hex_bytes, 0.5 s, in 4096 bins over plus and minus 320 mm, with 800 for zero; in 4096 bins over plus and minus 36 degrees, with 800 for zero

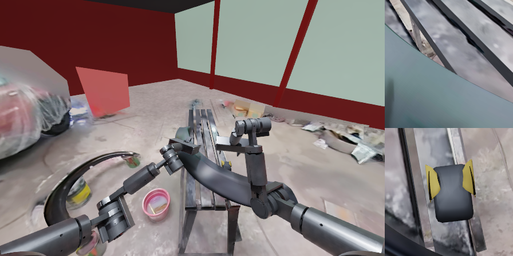R 211 534 576, 9 88 46, 98 -1 -18, 96. L 0 558 690, 43 50 75, 87 0 -49, 96. Base. Camera 1592, 0 53 85, 100 1 0

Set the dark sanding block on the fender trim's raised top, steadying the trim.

73C82C9C58AF63168F004800800800800800800001802800801
